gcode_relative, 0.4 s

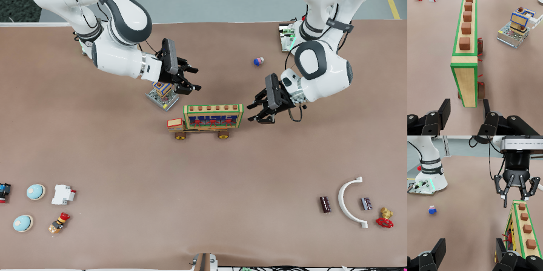R 357 -5 276, -13 82 -56, 99 17 2, 72. L 449 199 183, 2 -70 -72, -100 -3 -1, 48. Camera 861 37 1038, -35 -2 -94, -1 100 -2

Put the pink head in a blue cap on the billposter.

T1 G91 G1 X-33.8 Y32.9 Z0.4 A-1.0 B-0.1 C2.6 S71.3
T2 G91 G1 X0.0 Y0.0 Z0.0 A0.0 B0.0 C0.0 S47.5
